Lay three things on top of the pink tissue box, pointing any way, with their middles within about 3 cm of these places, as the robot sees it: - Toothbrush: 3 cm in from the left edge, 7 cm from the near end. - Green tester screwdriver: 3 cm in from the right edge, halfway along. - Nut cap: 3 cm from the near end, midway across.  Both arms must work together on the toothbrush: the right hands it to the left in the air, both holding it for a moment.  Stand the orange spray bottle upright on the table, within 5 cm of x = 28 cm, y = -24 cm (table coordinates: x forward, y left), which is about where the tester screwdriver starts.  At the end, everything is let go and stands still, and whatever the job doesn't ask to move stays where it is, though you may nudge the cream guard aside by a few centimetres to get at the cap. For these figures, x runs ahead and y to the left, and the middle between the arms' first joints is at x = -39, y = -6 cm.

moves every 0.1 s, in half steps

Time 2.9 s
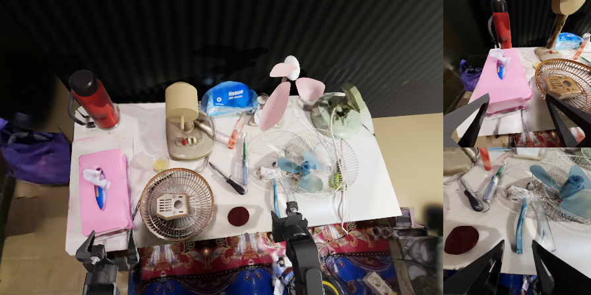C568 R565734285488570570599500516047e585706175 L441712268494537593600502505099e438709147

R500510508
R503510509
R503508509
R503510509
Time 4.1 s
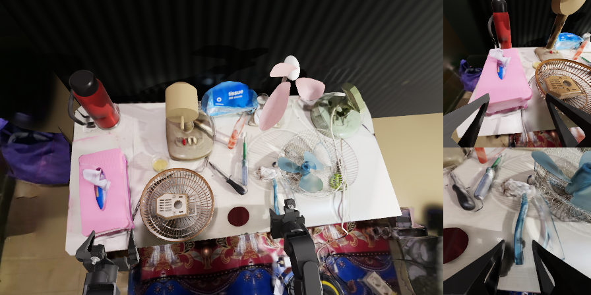C568 R565740288488571570599501516047e585706178 L441712268494537593600502505099e438709147

R501512501
R501510501
R501512499
R501512501
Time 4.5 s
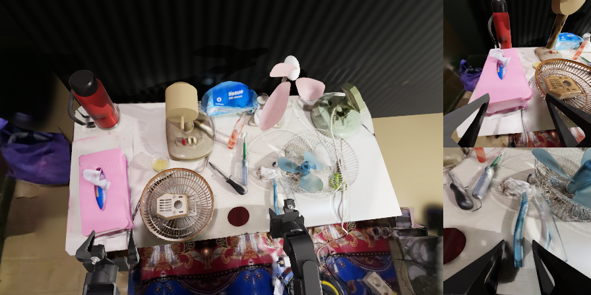C568 R565742288487570570599502516047e585706178 L441712268494537593600502505099e438709147

R500500500500500500500
R500500500
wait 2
R501498501501500499494
R501498501501500499494
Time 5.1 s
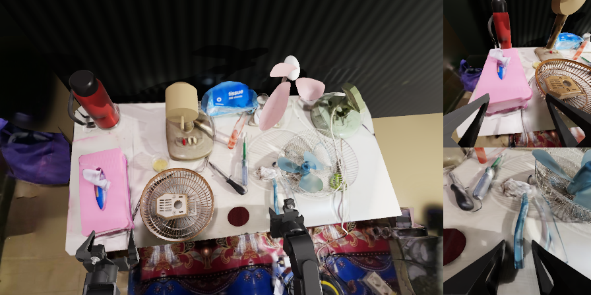C568 R565742289487570571599502516043e585706178 L441712268494537593600502505099e438709147

R500498500500500500488
R500498500500500500488
R501498501501500499488
R501498501501502499488
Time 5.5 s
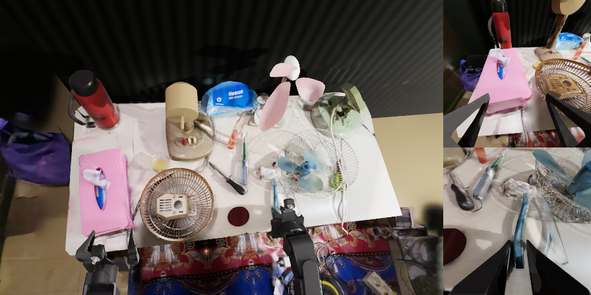C568 R565742289487570571599502517025e585706178 L441712268494537593600502505099e438709147

R501498501500502500488
R500498500500500500488
R499498501503500500489
R500498500501500499490
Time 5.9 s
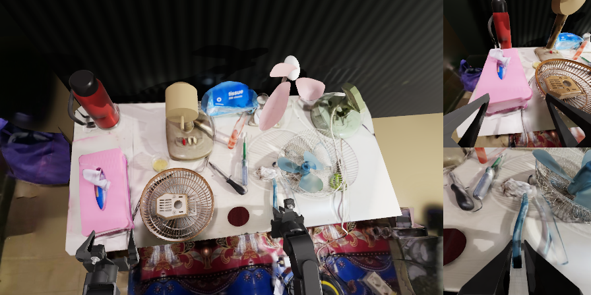C568 R565742289487570571599502517019e585706178 L441712268494537593600502505099e438709147

R501500499500500500494
R500500500500500500494
R501500499500502500494
R503500500500502500504
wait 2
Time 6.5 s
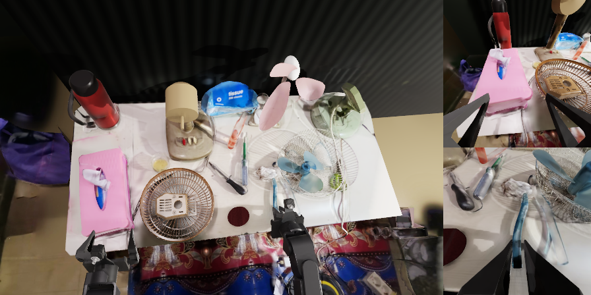C568 R565742289487570571599502517019e585706178 L441712268494537593600502505099e438709147

R497474500501498499500 L530470508499516501478
R496450499501496499500 L559442515497532503478
R489430503503488500500 L567418527504538501471
R484424504506480500500 L555416531507538504484
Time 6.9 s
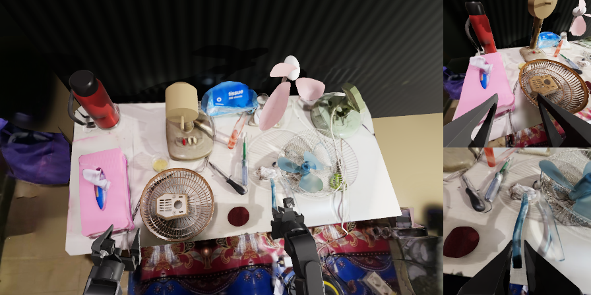C568 R563735287482571568597502523019e586705179 L452705270514540591599501484064e433708152

R483428505507472499500 L545450523503538506492
R474432505506466500500 L538470519501538504500
R472440502504464499500 L529486519499538504500
R469440502506464497500 L525500520497536506500
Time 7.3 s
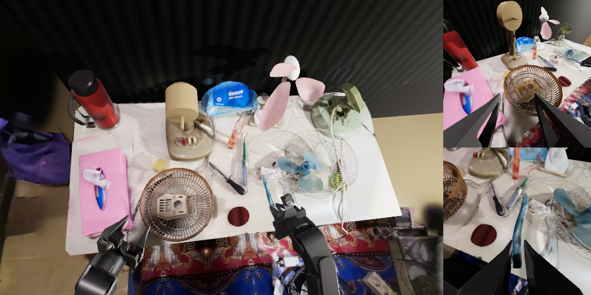C568 R558724287466570563589502546019e593701183 L461698273538539584590503457059e423704162

R466446499506464497500 L521506522496536507500
R462448501504462499500 L525506520494538506500
R458458499503462500500 L522504523494536506500
R456466501501464499500 L521504524496534504500
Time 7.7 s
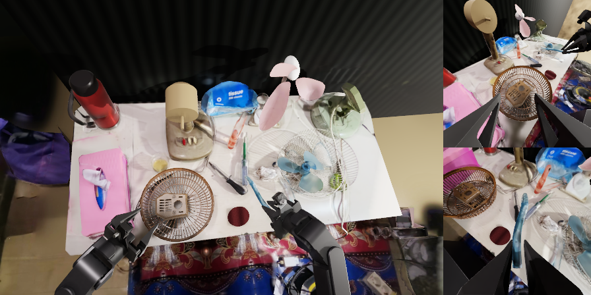C568 R549714287450569553573501568019e599696190 L468697276559542569575504434059e414699173

R455484496500464497500 L521508522496534504500
R449488496501462499500 L521508522494536506500
R449490496499464499500 L519506523494536506500
R451490498499464499500 L518504524496534504500
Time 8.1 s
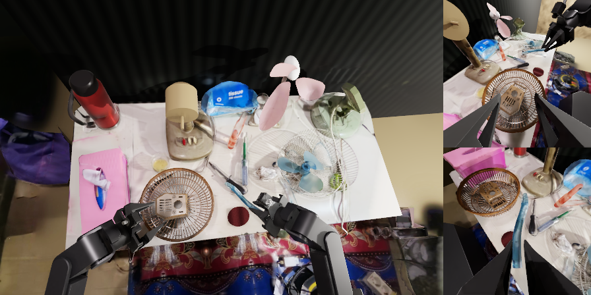C568 R537711285437569537551500586019e599691200 L475697278575544550553505416059e409691186

R448490498499464499500 L519508523494534506500
R449492496499464499500 L518510522493534504500
R446492496499464499500 L518506524493534504500
R445492498497464500500 L519504526493534504500
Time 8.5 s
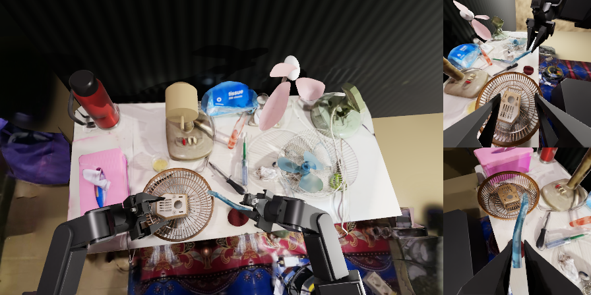C568 R528709284431570520526499597019e598686211 L479698280584548527529504404059e409682201

R438490496499464501500 L524504524493534504500
R432490496499464501500 L529502525493534501500
R434490495499462501500 L538506522493530501500
R436490497497462500500 L534514523494524506500
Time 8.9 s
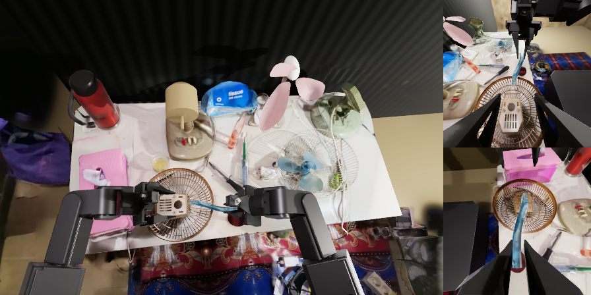C568 R517707282429571500498498600019e592680222 L484698283586550505504502400059e414673216

R459494501496480501500 L537518512496516501500e530462551
R482500501 L542514512494508497500e522468537
R496506496e510490504 L530528499498508507500
R497508494e513488504 L531518503
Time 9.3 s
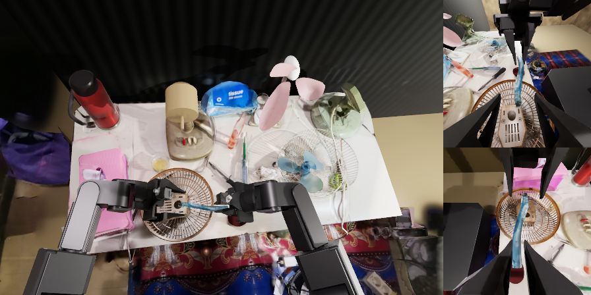C568 R512706282428569494492500600019e589676227 L491701284587550499498501400059e419669222

R507508496 L534514498
R504498501 L523510498e498484510
R500496503 L514512497e493480510
L509516492498504507500
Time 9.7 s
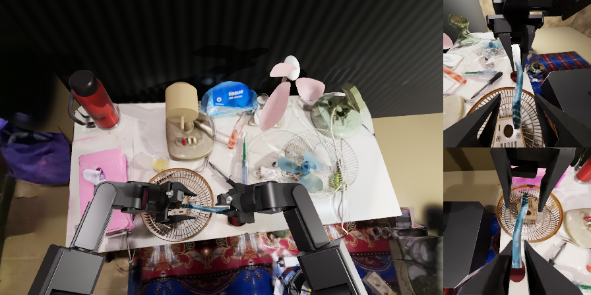C568 R513706282428570494492500600019e590675227 L498704283587548497497499400059e421668224

L500504506
Re511484506 L506502506
Re513482507 L511504503e496482510
R506500500 L513506502e497480511
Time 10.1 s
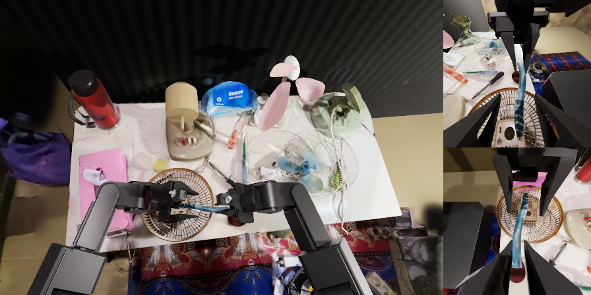C568 R513706282428569494493501600019e591673228 L500705283587549498498499400059e422667225

L504504499
L496496504
L493496504
L493494504
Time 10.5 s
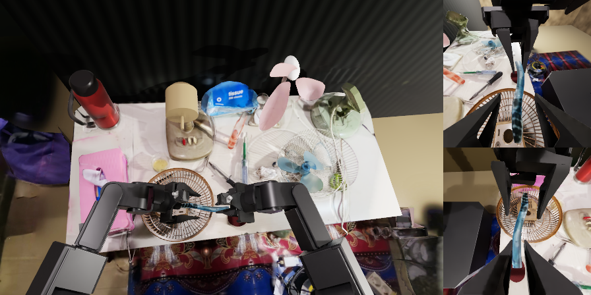C568 R513706282428569494493500600019e591673228 L500706283587549497497499400059e422666226

L493496504
L493496504
L493496504
L493496504
L493496504
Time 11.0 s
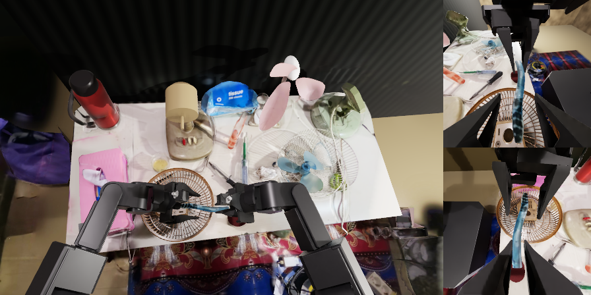C568 R513706282428569495492500600019e591673228 L500706283587549497497499400059e422666226

L496496504
L499496504
L497496503
L497496503
L497496503
L497496503
L497496503
L497496503
L497496503
L497496503
L497496503
L497496503
L497496503
L497498503
L497498503
L497498503
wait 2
L499498501501500501494
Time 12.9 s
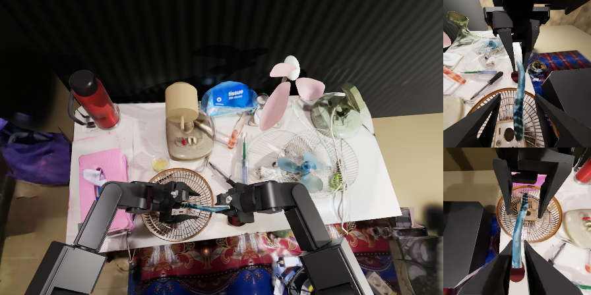C568 R513706282428570495492500600019e591673228 L500706283587550497497499400058e422666226

L499498501501500501494
L499498501501500499488
L499496501501500499488
L497500500501500501488
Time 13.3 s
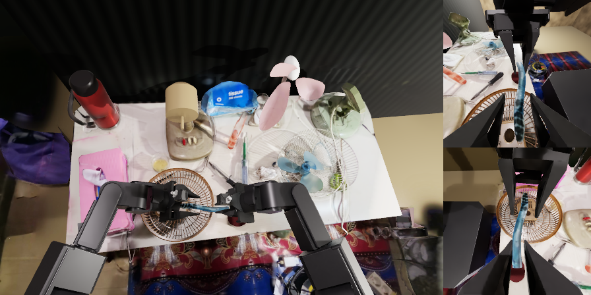C568 R513706282428570495492500600019e591673228 L500705284587549498498500400042e422666226

L497500500501500501488
L499500499501500501488
L500500500501500501488
L499500499500500500488
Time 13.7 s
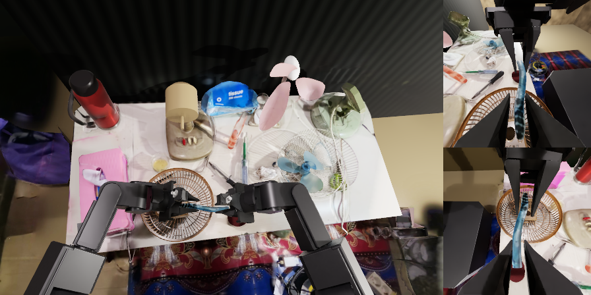C568 R513706282428570495493500600019e591673228 L499706284587550498498500400023e421666226

L499500499500500500488
L500500500500500500488
L500500500500500500490
L499500501500500500491
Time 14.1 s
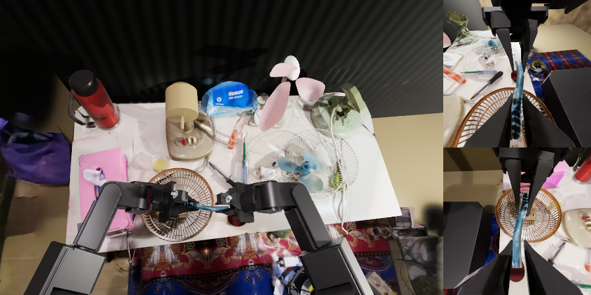C568 R513706282428570495493500600019e591673228 L500706283587550497497500400015e421666226

L500498503500498500494
L499498504500498500495
L500498503501498499504
L499500504
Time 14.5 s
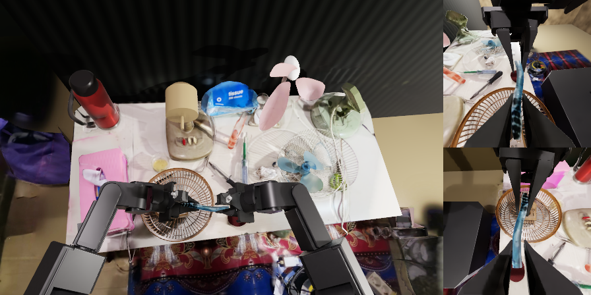C568 R513706282428570495493500600019e591673228 L500706283587550497497499400015e421666226

L499500504
hold
hold
hold
hold
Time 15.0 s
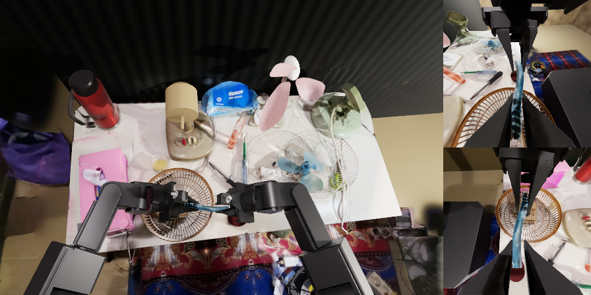C568 R513706282428570495493500600019e591673228 L500706283587550497497499400015e421666226

R500500500500500500537
R500500500500500500537
R500500500500500500525
R500498500500500500506
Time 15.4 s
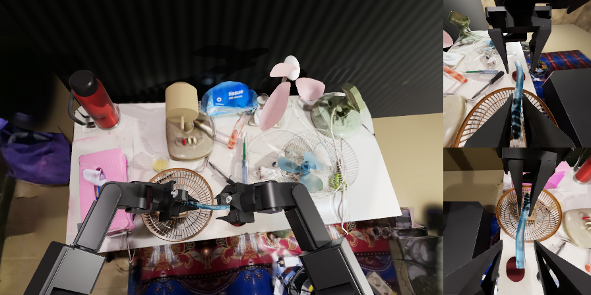C568 R513706282428570495493500600053e592673228 L500706284587550498498500400015e421666225

hold
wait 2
R523492506500504500500 L475498500500498500500
R545484509500508500500 L445498500500496500500
R555490519500516500500 L428500503500484500500
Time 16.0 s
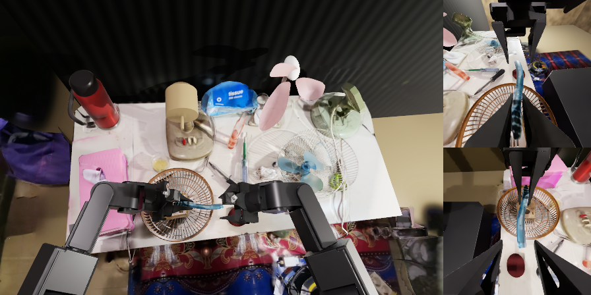C568 R517704283428570497496500600054e594672227 L493705285586550501501501400015e417666223

R549500528500524500500 L431506500499476501500
R529510530501532501500 L447504485499472496500e436524437
R524530527499536499500 L454508481499468499500e439528428
R522536523497538500500 L451506475500468500500
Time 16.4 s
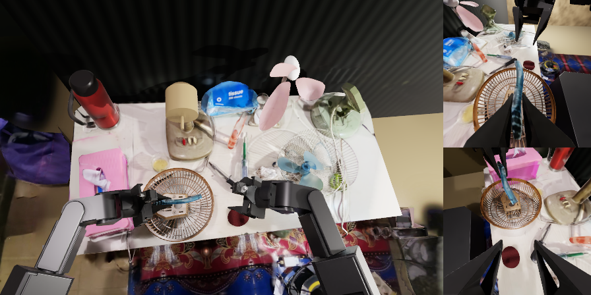C568 R523707291431571514519499598054e598675223 L479706286583551522525501403015e405669212

R523532530499538501500 L458502477499468496500
R519526529500538503495 L459498478500468497500
R519532529499538501495 L458496482501466496500
R512532524499536501495 L457496478500466494500
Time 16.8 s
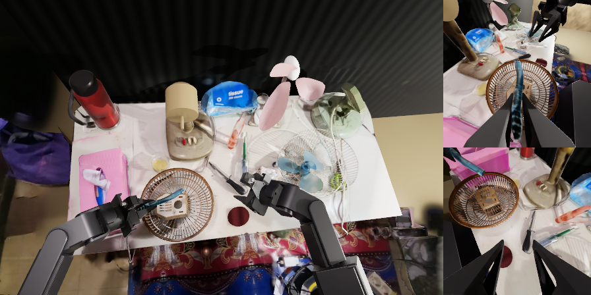C568 R530712299438571534547499588049e598680217 L468706285574551544551501414015e397674197

R507532527499536501500 L457500478499466496500
R505528526499536504500 L458498479500466497500
R509530527499538504500 L458496482500466497500
R511532526499538501500 L456498481500466497500
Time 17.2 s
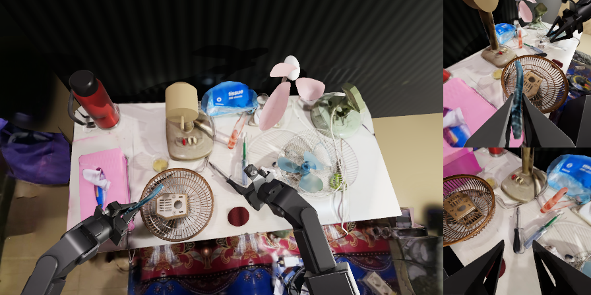C568 R534717306450571550570499572048e594686214 L456706284559550563573501431015e393678184

R509534524499536501500 L455500482500466497500
R505532523499536504500 L455502482500466497500
R507536521497538503500 L455502482499464499500
R504538516496538501500 L456504484499464499500
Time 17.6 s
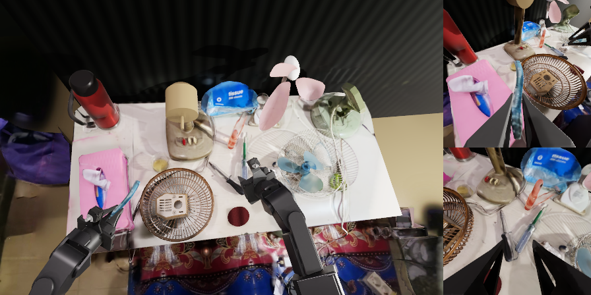C568 R537721313466570563587498550048e587690212 L444706282539550577589500455015e392682175

R501542513494538503500 L463506485500466497500
R498542510494538503500 L469512488500466497500
R500544508494538503500 L472516488500466497500
R498546507494538503500 L485520490500466494500
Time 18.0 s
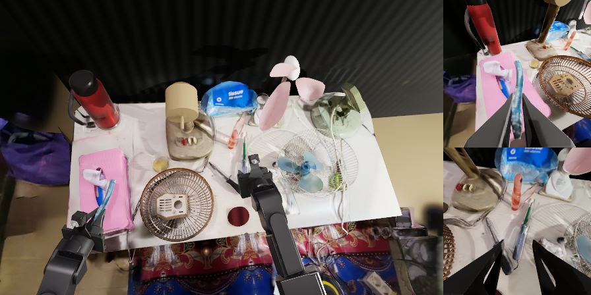C568 R538725317484570570597499523048e577694212 L432707281515550585598503481015e395686169

R500548506494538503500 L485524490499466493500
R498546507494538503500 L483524491497464494500
R498542510496538501500 L480524491499464496500e553544488
R496530504496520501500 L487524493500468494500
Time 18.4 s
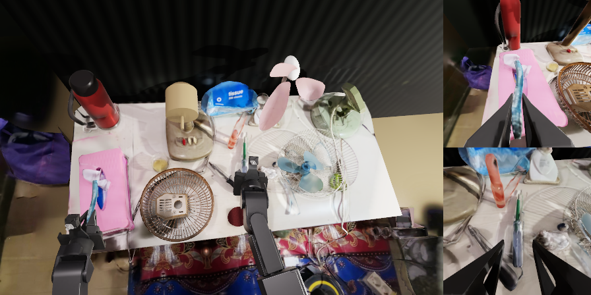C568 R539733318502571570600499498048e567696213 L425710280492549587600503508015e402692167

R491508506496504501500 L489528491499472493500
R503496509 L493526493497482494500
R504492510 L494526494496488496500
R504496507 L494532494494488497500
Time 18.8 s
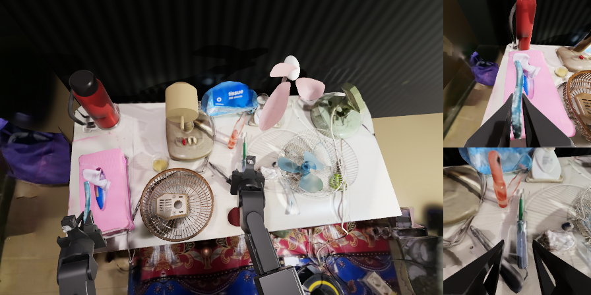C568 R537733318502571570600500497048e565695213 L422711280481548586598501521015e407696167

R504500504 L497534494494488497500
R504500504 L506528494496494496500
R504500504 L507528496
R504500504 L504532493
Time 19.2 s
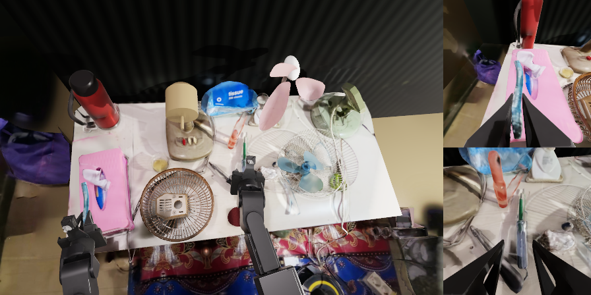C568 R538733318502571570600500497048e565695213 L421713280478548585597501524015e409697167

R504500504 L506538492496498496500
R503498503 L509536492496498496500
R503498503 L510528493494498497500
L509522494494500497500
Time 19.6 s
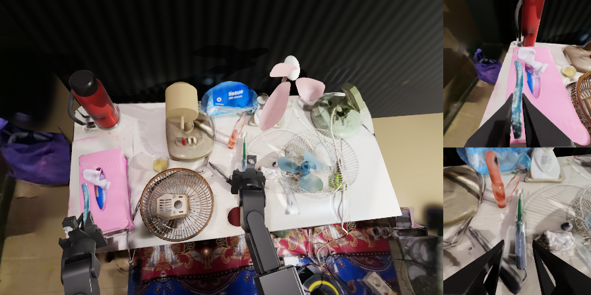C568 R538733319502571570600500497048e565695214 L421715280477548585597501525015e409697166

L510520496
L510520496
L509518494
L509518494
L510518496
L510518496
L510518496
L510518496
L510518496
L510516496
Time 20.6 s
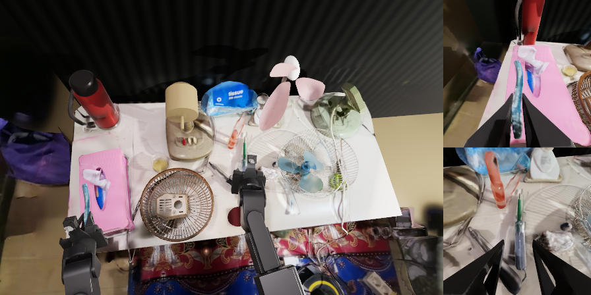C568 R538733319503571570600500496048e565695214 L421716280478549584597501525015e410697166

L507510496
L503508497
L501504499
hold
